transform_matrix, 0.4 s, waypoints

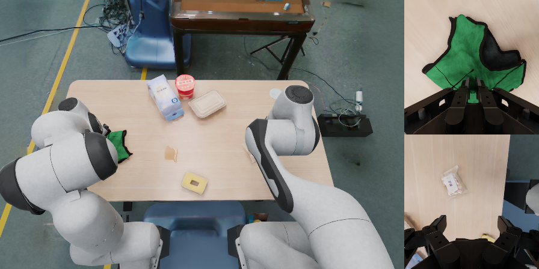R 335 -254 301, 0 -1 -100, -100 -2 0, 85. L 444 463 80, 0 0 -100, -79 61 0, 10. Camera -1 7 1105, 42 -2 -91, -1 -100 2
right matrix: 0.015 -1.000 -0.002 0.335 -1.000 -0.015 -0.015 -0.254 0.015 0.002 -1.000 0.301; gripper: 0.085
left matrix: -0.607 -0.794 -0.002 0.444 -0.794 0.607 0.001 0.463 0.001 0.002 -1.000 0.080; gripper: 0.010

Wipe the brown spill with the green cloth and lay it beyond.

left matrix: -0.568 -0.823 -0.004 0.446 -0.823 0.568 0.001 0.427 0.001 0.004 -1.000 0.079; gripper: 0.000
